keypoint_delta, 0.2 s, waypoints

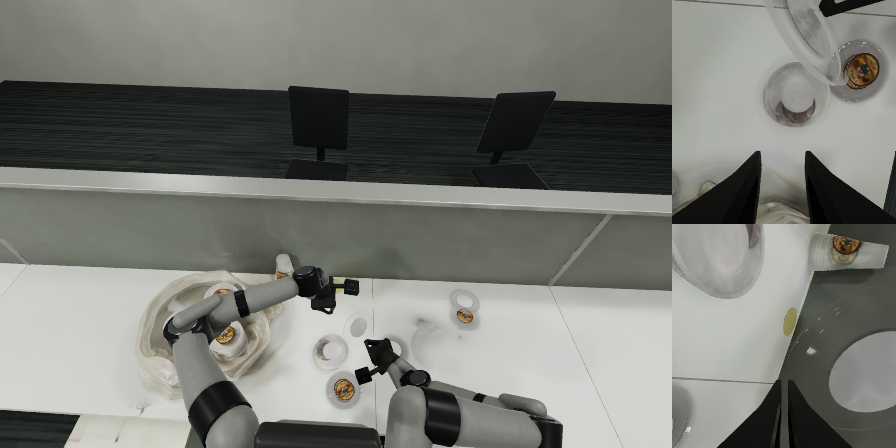R 119 1047 467, -51 47 72, -31 -88 36, 4. L -7 926 525, 23 97 -5, 0 -5 -100, 28. Camera 1197, 1 72 69, 100 -2 0

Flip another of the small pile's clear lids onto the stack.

R468505505505486514503494506 L515476536500489466480507470
